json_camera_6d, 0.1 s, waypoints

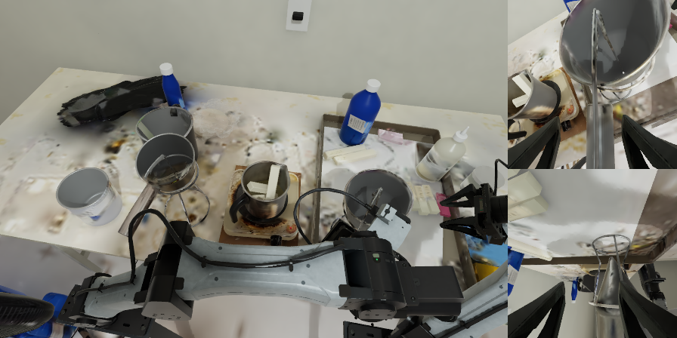R 452 105 654, -61 22 76, -36 78 -52, 57. L 186 130 535, 21 -20 96, 83 55 -6, 64. Camera 741, 0 -60 -80
{"right": {"position": [0.452, 0.105, 0.654], "rotation": [0.704, 0.589, 0.396, -0.360, 0.777, -0.516], "gripper": 0.057}, "left": {"position": [0.186, 0.130, 0.535], "rotation": [0.518, -0.808, -0.282, 0.830, 0.555, -0.064], "gripper": 0.064}}

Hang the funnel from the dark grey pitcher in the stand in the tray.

{"right": {"position": [0.452, 0.106, 0.653], "rotation": [0.707, 0.584, 0.399, -0.356, 0.781, -0.513], "gripper": 0.057}, "left": {"position": [0.177, 0.145, 0.520], "rotation": [0.564, -0.793, -0.231, 0.807, 0.588, -0.046], "gripper": 0.064}}
